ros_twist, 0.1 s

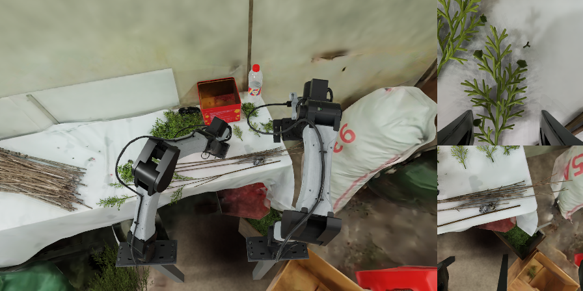R 273 -273 309, 46 1 -89, -1 -100 -1, 98. L 411 -42 25, 40 -21 -89, -46 -89 1, 52. Camera -192 -45 938, 57 1 -82, -3 -100 -3

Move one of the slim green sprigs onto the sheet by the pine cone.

right_twist: {linear: {x: 0.000, y: 0.000, z: 0.000}, angular: {x: 0.00, y: 0.00, z: 0.00}}
right_gripper: {position: 0.098}
left_twist: {linear: {x: 0.006, y: -0.005, z: -0.021}, angular: {x: 0.00, y: 0.00, z: 0.00}}
left_gripper: {position: 0.051}
